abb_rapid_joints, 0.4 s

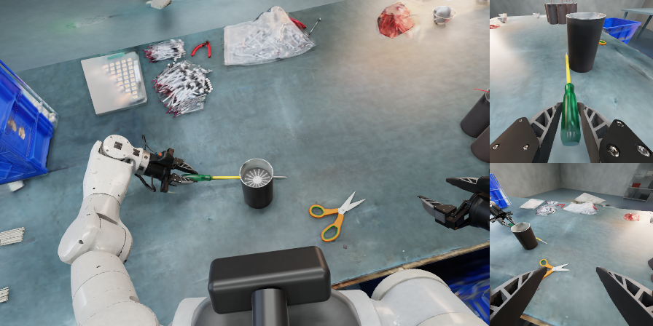R joints -131 -62 166 -130 19 50 77, 254 -401 283, 75 32 -59, 39 -92 0, 82. L joints -149 59 145 -30 -21 -21 -89, 496 189 72, -9 -78 -62, -99 12 -1, 24. Camera 1 4 914, 53 1 -85, -10 -99 -8
T_ROB_R: MoveAbsJ [-131.4,-62.2,165.8,-130.1,19.2,49.6,77.1], vmax, fine, tool0;
T_ROB_R: g_MoveTo 82.4;
T_ROB_L: MoveAbsJ [-148.8,58.9,144.8,-29.7,-21.0,-20.8,-88.9], vmax, fine, tool0;
T_ROB_L: g_MoveTo 24.3;

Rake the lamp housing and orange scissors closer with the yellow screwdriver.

T_ROB_L: MoveAbsJ [-149.9,53.4,158.7,-39.7,-30.4,-22.9,-88.8], vmax, fine, tool0;
T_ROB_L: g_MoveTo 0.0;
